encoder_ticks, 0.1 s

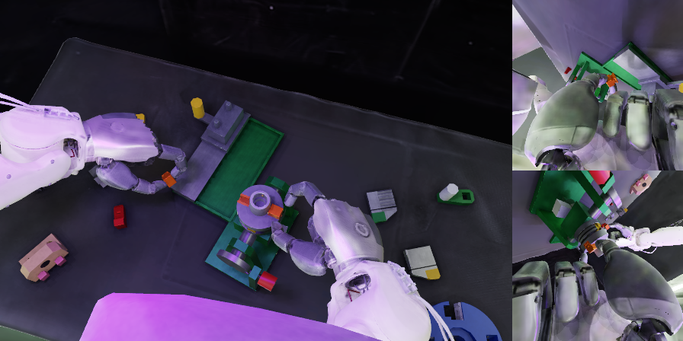R joints 4 -14 65 124 -131 30 -31, 387 9 171, 21 69 -70, -95 30 1, 30, tips -45 -74 199, -41 -110 199, -21 -75 99, -2 -79 92, 15 -87 82. L joints 85 -66 -20 88 -97 -4 27, 423 215 105, -12 -42 -90, 89 -44 8, 13, tips -41 86 193, -42 108 195, -20 75 102, 0 77 96, 19 83 84. Camera 187 3 796, 38 9 -92, 24 -97 0
2098,1888,2791,3464,552,2384,1691,30,-45,-74,199,-41,-110,199,-21,-75,99,-2,-79,92,15,-87,82,3019,1300,1824,3055,939,1997,2359,13,-41,86,193,-42,108,195,-20,75,102,0,77,96,19,83,84

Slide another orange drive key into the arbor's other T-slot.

2098,1888,2791,3464,552,2384,1691,32,-45,-74,199,-41,-110,199,-21,-75,99,-2,-79,93,15,-87,82,2998,1307,1838,3045,1035,2009,2382,0,-41,86,193,-42,108,195,-20,75,102,0,77,95,19,83,84
